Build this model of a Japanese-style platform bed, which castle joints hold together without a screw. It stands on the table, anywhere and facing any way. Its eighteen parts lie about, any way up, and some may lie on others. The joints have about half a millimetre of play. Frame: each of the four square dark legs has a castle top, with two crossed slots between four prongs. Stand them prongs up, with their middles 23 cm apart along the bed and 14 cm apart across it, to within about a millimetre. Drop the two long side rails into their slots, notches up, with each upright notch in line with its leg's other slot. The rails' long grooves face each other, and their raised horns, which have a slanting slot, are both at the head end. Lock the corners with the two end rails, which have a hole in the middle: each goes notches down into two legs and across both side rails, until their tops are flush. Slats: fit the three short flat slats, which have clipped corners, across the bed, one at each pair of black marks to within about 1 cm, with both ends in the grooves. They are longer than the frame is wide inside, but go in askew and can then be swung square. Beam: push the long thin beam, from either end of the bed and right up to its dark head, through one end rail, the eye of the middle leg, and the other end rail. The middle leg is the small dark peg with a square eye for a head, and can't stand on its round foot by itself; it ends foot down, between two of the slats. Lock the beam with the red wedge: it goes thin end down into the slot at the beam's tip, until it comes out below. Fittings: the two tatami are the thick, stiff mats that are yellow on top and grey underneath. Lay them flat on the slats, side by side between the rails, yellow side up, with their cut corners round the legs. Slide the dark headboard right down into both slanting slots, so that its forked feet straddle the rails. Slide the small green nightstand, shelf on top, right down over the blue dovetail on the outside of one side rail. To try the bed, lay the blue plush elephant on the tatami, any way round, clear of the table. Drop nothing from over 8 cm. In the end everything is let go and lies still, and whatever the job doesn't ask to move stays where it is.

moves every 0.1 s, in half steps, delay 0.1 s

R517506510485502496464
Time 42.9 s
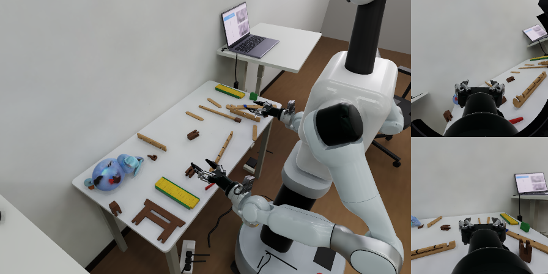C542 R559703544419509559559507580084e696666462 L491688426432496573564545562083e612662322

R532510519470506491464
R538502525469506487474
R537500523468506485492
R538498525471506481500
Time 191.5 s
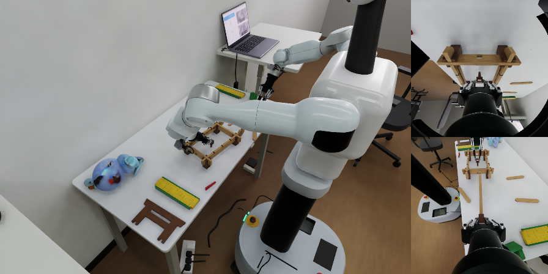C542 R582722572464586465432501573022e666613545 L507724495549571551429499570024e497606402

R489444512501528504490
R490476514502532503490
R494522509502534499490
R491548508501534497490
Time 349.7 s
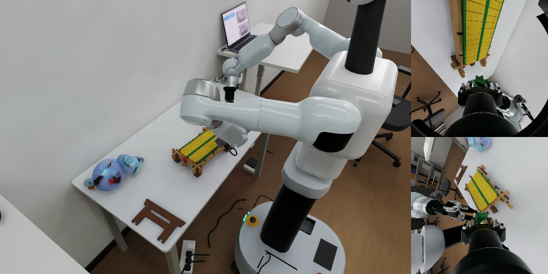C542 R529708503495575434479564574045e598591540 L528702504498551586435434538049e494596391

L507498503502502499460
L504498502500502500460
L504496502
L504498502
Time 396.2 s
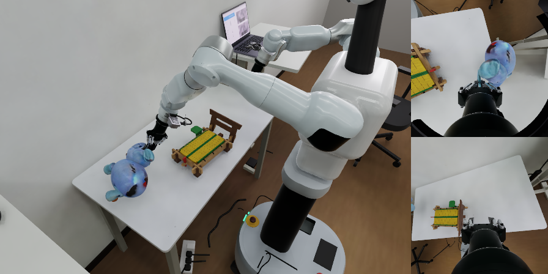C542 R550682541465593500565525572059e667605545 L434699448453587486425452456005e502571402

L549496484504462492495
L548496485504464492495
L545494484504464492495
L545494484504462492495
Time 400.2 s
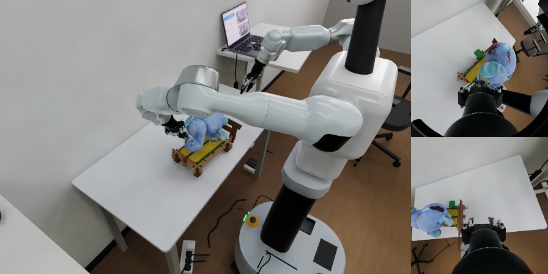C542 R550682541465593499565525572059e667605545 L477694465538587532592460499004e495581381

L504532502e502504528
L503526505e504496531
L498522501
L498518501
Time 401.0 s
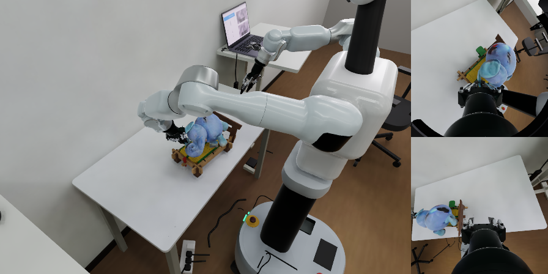C542 R550682541465593499565525572059e667605545 L477702465538586532591460499004e495584385

L500506500
hold
L502498503
L502498503
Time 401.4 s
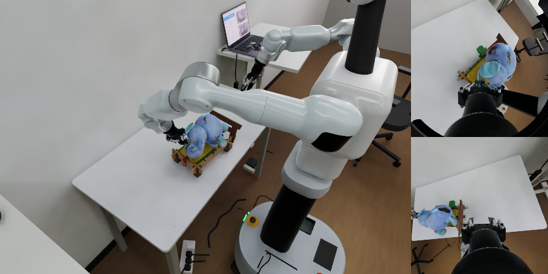C542 R550682541465593499565525572059e667605545 L477704466538586532591460499004e495583388

L502498503
L502500503
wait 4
L499506503503498501496
L499512503506496501496
L499512498506496501496
L501514497506496498496
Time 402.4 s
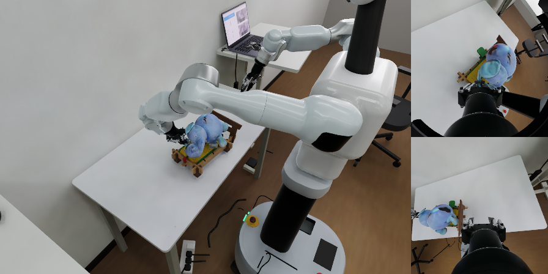C542 R550682541465593499565525572059e667605545 L477705467537586535592460500004e495584388

L498514501507496500496
L499514498506496501496e499504498
L499512498504496499496e499502498
L499516498506496501496
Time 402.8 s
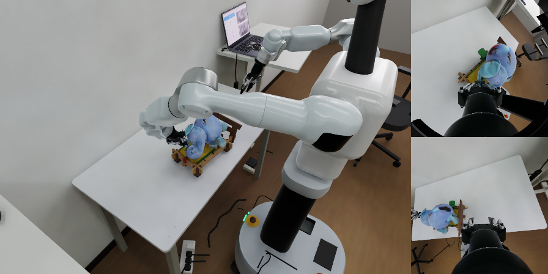C542 R550682541465593499565525572059e667605545 L477707467536584541592460500004e494585386

L497514499506496501496
L499514496
L502514499
L499514498
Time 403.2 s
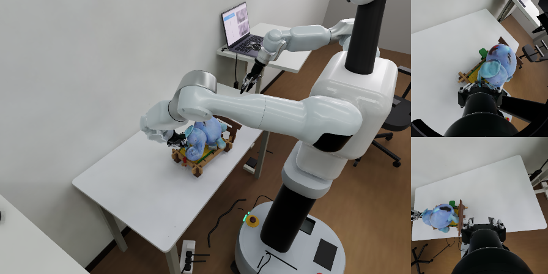C542 R550682541465593499565525572059e667605545 L477710467535583543592460501004e494587385

L498514501
L497510499
L498508497
L498506494
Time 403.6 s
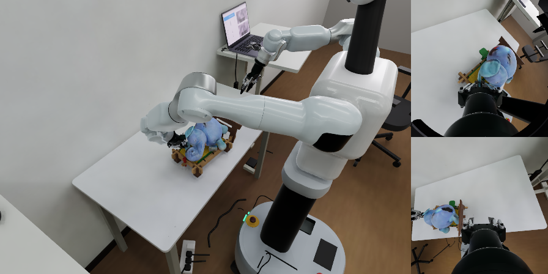C542 R550682541465593499565525572059e667605545 L477711468536582544592460500004e494588385

L498506494
L498506494
L498506494
L498504494
L499504496
L499504496
L499504496
L500500500
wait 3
L500500500500500500521
L500500500500500500521
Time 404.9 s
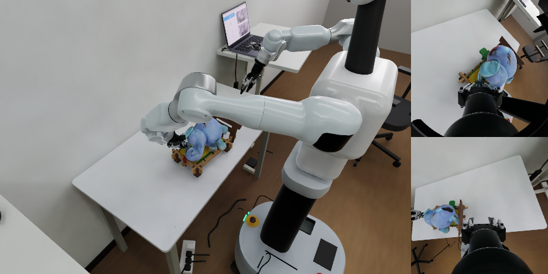C542 R550682541465593499565525572059e667605545 L477712468535583544592460501005e494588385

L500500500500500500516
L502496503
L502496503
L501496504
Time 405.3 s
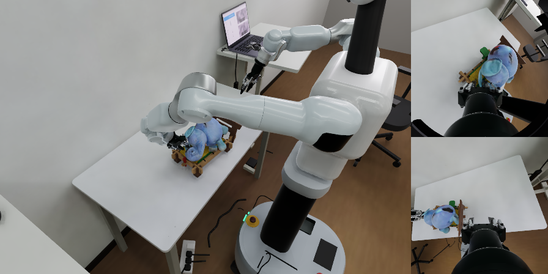C542 R550682541465593499565525572059e667605545 L477712467535583543592461501023e494588385

L501496504
L494482494
L488468482
L482464473
L485466474
L486466476
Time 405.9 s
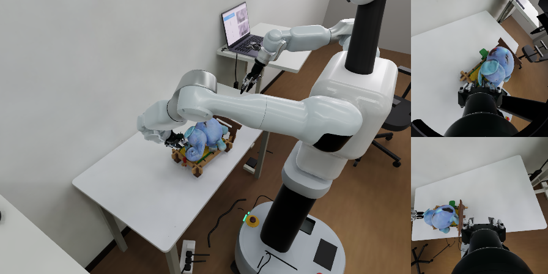C542 R550682541465593499565525572059e667605545 L474706464535583544592461501023e494584382

L485466474
L476456461500500500536
L469444451500500500536
L462438446500500500527
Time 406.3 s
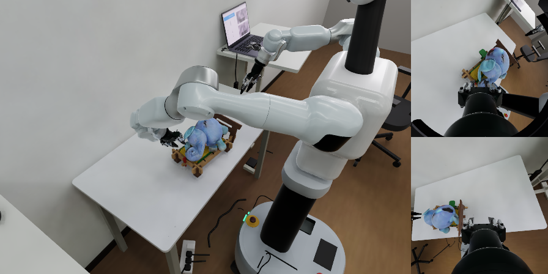C542 R550682541465593499565525572059e667605545 L471698458536582544592460500042e495580377

L464440447500500500508e508476454
L460440445e509478453
L460436447
L474460472
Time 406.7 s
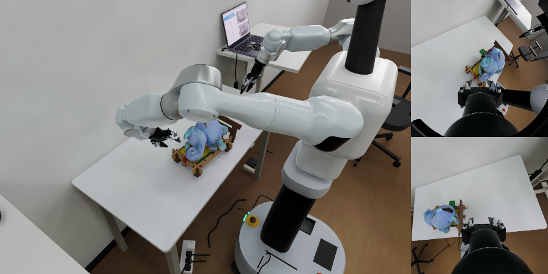C542 R550682541465593499565525572059e667605545 L465688448536582544591460500059e496575369

L486488490
hold
L501502497
hold
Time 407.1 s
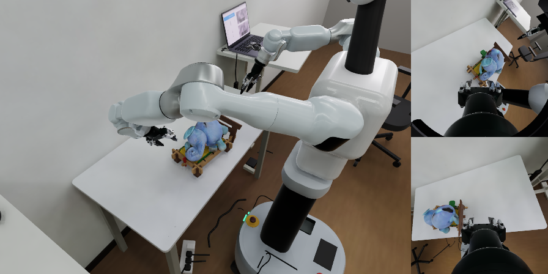C542 R550682541465593499565525572059e667605545 L462682445536582544592460500059e497573367

hold
hold
hold
hold
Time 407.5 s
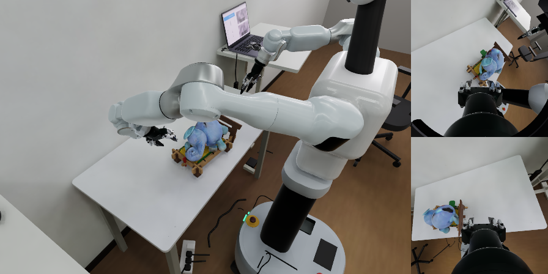C542 R550682541465593499565525572059e667605545 L462682445536582544592460500059e497573367

hold
hold
hold
hold
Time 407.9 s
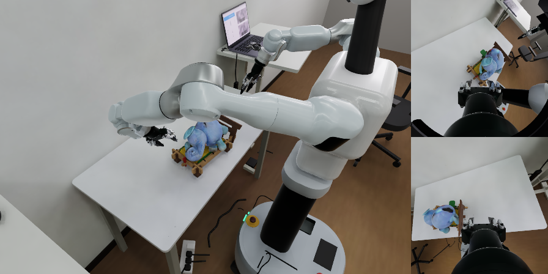C542 R550682541465593499565525572059e667605545 L462683445536582544592460500059e497573367

hold
hold
hold
hold
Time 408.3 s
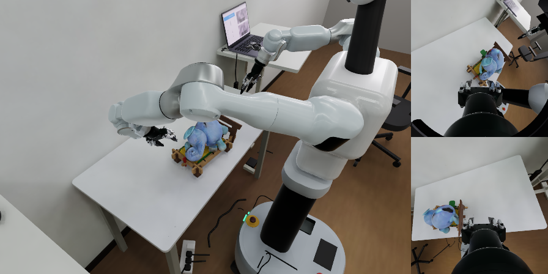C542 R550682541465593499565525572059e667605545 L462683445536582544592460500059e497573367

done
